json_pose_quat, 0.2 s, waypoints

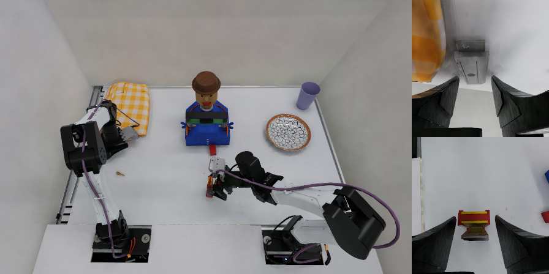R 179 -13 92, 13 90 -42, 99 -14 0, 63. L 354 446 13, -11 17 -98, -85 -53 0, 55. Camera -139 -17 935, 53 2 -85, 1 -100 -2
{"right": {"position": [0.179, -0.013, 0.092], "rotation": [0.352, -0.636, -0.552, -0.409], "gripper": 0.063}, "left": {"position": [0.354, 0.446, 0.013], "rotation": [0.049, -0.869, 0.484, 0.092], "gripper": 0.055}}

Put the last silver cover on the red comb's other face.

{"right": {"position": [0.177, -0.015, 0.089], "rotation": [0.352, -0.638, -0.552, -0.405], "gripper": 0.065}, "left": {"rotation": [0.049, -0.869, 0.484, 0.091], "gripper": 0.054}}
